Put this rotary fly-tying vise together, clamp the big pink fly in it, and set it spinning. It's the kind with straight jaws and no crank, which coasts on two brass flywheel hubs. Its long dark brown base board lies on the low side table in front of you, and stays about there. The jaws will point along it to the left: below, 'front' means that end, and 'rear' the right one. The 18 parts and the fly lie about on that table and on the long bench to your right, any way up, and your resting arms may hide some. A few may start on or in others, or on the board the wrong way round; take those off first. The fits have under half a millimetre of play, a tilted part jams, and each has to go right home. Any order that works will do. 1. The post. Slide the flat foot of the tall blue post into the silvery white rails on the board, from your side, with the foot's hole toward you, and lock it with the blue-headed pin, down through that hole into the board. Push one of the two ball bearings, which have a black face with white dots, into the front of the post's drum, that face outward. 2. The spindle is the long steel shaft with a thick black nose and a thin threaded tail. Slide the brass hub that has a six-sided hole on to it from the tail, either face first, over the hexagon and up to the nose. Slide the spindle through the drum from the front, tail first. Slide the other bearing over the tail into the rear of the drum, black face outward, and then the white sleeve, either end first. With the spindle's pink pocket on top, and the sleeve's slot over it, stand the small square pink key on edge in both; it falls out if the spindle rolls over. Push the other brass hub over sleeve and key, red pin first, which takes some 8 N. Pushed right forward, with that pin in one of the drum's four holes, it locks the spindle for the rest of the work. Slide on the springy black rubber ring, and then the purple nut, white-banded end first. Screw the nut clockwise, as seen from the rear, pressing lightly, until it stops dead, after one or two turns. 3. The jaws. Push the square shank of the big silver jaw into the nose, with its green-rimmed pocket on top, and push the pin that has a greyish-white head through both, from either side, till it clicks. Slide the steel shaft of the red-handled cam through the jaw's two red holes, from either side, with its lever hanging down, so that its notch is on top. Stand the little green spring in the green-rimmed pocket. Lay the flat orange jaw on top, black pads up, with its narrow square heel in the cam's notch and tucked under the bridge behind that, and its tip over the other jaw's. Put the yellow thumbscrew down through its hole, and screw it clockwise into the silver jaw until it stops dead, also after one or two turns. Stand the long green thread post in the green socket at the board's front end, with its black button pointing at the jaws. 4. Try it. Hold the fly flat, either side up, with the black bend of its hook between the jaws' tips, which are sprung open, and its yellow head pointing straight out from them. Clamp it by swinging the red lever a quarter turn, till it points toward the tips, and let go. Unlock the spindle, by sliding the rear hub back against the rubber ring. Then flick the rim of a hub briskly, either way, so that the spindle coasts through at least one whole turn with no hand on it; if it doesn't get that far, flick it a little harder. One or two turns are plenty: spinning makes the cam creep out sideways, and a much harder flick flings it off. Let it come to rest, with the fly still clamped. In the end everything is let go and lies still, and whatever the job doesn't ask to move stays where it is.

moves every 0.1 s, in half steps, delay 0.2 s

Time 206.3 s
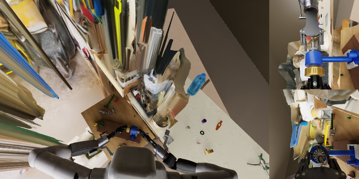C562 R510774315427500568499600498042e620729245 L487775324584501554500600499024e382716268

R516506501506490494500
R514506499508484494500
R516506503508484494500
R516504503508486494500e504492496
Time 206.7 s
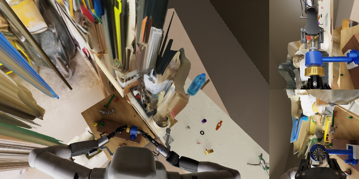C562 R512774314421499561501600503042e621726245 L487775324584501554500600499024e382716268

R516504503508486494484e504494496
R516508501508484494484
R516508501510482494489
R514506505508488496500
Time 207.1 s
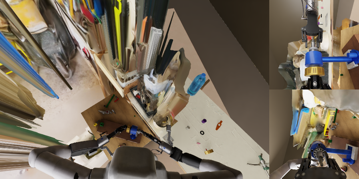C562 R513774314414498551503600509033e622724245 L487775324584501554500600499024e382716268

R514506505508488496500
R512504499508484494500
R514504503510484494500
R512502505508488496500
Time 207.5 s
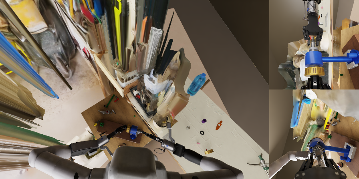C562 R515775313408498540505599516026e622723247 L487775324584501554500600499024e382716268

R508504506508486496500
R502502504510480494500
R504502508506488496500
R504500510
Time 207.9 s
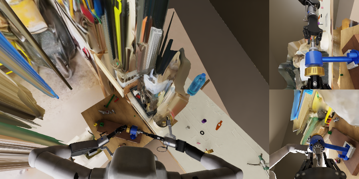C562 R516775312404499528505597522026e622723249 L487775324584501554500600499024e382716268

R504504502
R504504502
R504504502
R502504502
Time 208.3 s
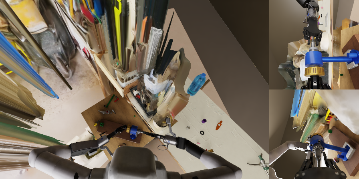C562 R516775313403499524505597525026e621724251 L487775324584501554500600499024e382716268

R502502502
R504502502
R504504500
R504504500
R504504502
R504504502
R504504500
R500502502500504498500
R496502502502504498500
R496504500502504500500
R498506502
R500506500498502500493
R502504500498502498493
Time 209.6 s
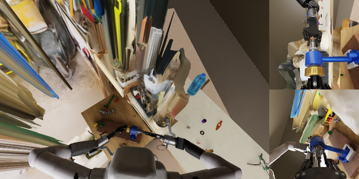C562 R515774314404499526506596526026e621724250 L487775324584501554500600499024e382716268

R504504500498502498495
R504504500
R506506500
R504504500
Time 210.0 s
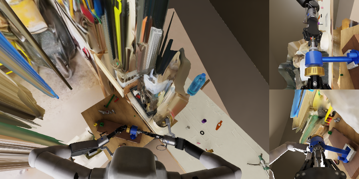C562 R514774314404499527506596526019e621724250 L487775324584501554500600499024e382716268

R504504500500502500494
R506504502500502500494
R504504500
R504504500
R504504500
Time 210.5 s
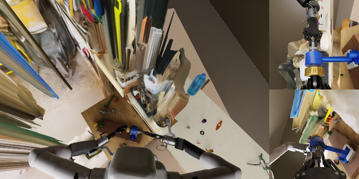C562 R514775314404499527507596526016e621724250 L487775324584501554500600499024e382716268

R504504500
R504504500
R504504500
R504504500
R504502500
hold
R502504500
R502504500
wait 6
L500500500500500500514
L498500500500500500513
L498500500500500500511
hold
hold
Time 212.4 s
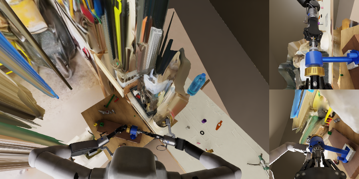C562 R515775314404499527506596526016e621724250 L488775324584501554500600499034e382716268

hold
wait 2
R502500500541500486500
R502500500585500474500
R502500500599500473500
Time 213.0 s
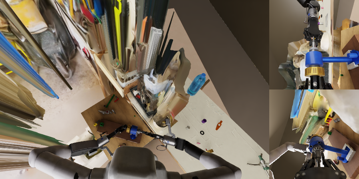C562 R515775314404499527508594532016e621724250 L488775324584501554500600499036e382716268

R500500502599500473500
R500500502599500473500
R500500502597500473500e493520484
R500500502597502473500e493522480
